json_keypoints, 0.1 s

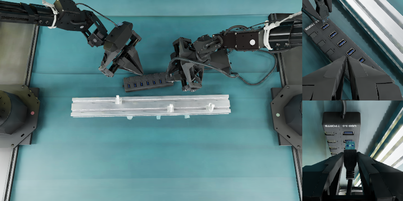R 118 -48 64, -9 53 -85, -99 -15 1, 15. L 134 49 66, -45 -67 -58, -83 55 1, 0. Camera -132 5 678, 27 1 -96, 0 -100 -1
{"right": {"points": [129.1, -110.7, 165.7, 135.3, -44.9, 64.0, 101.1, -50.3, 64.3]}, "left": {"points": [188.5, 130.0, 136.5, 126.0, 54.6, 66.4, 142.7, 43.5, 66.3]}}

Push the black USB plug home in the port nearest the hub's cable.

{"right": {"points": [130.2, -111.9, 160.2, 129.0, -48.1, 58.1, 109.2, -51.1, 58.4]}, "left": {"points": [192.5, 125.6, 131.4, 130.0, 49.9, 61.7, 146.7, 38.9, 61.5]}}
